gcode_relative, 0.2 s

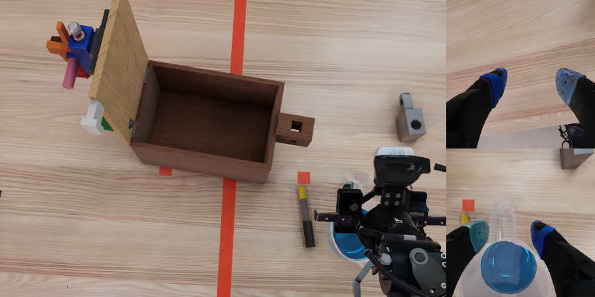R 263 -192 88, 57 0 -82, 2 -100 1, 42. L 262 322 203, 49 -1 -87, -25 -96 -13, 48. Camera 128 1 819, 24 1 -97, 6 -100 0

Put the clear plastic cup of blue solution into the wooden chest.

T1 G91 G1 X2.1 Y1.4 Z-2.4 A-0.1 B-0.1 C0.0 S42.2
T2 G91 G1 X0.0 Y0.0 Z0.0 A0.0 B0.0 C0.0 S49.2
